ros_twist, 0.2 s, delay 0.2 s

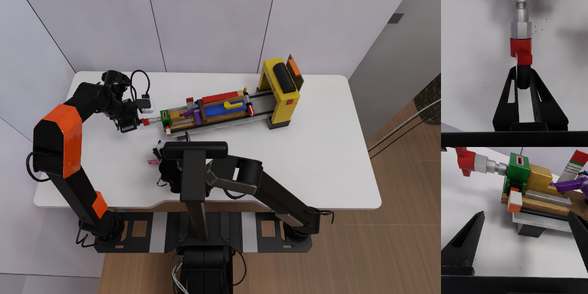R 278 109 75, 97 19 -14, 22 -94 26, 96. L 326 235 104, 27 -18 -95, -94 -25 -22, 13. Camera -178 -37 896, 46 -2 -89, -1 -100 2

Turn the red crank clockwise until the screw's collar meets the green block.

right_twist: {linear: {x: 0.000, y: 0.000, z: 0.000}, angular: {x: 0.00, y: 0.00, z: 0.00}}
right_gripper: {position: 0.097}
left_twist: {linear: {x: -0.021, y: -0.007, z: -0.022}, angular: {x: 0.00, y: 0.00, z: 0.00}}
left_gripper: {position: 0.009}
